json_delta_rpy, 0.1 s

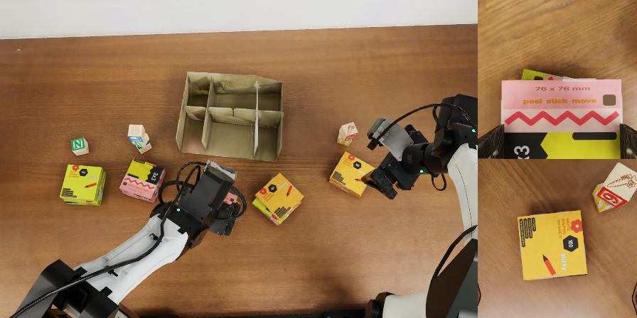R 317 -277 126, 28 34 -90, 75 -66 -2, 100. L 262 74 37, 40 -18 -90, -42 -91 0, 78. Camera 32 33 899, 37 -2 -93, -3 -100 1

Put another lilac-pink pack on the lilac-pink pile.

{"right": {"position": {"x": -9.5, "y": 20.1, "z": -3.5}, "rotation": {"roll": -0.1, "pitch": 0.3, "yaw": -1.7}}, "left": {"position": {"x": 4.9, "y": 8.7, "z": 11.3}, "rotation": {"roll": -0.3, "pitch": -0.5, "yaw": -0.5}, "grip": 0.68}}
